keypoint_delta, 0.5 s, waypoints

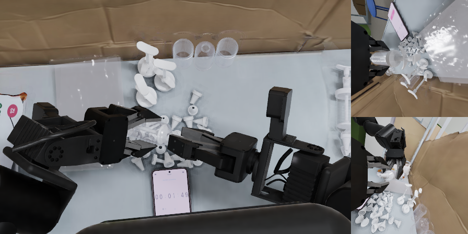R 11 741 100, -90 30 32, 42 83 38, 42. L -46 762 120, 70 69 19, 17 -41 89, 41. Camera 920, 0 98 19, 100 0 0

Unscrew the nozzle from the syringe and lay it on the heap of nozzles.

R495503501517535517482465485 L500500500493517464507483537
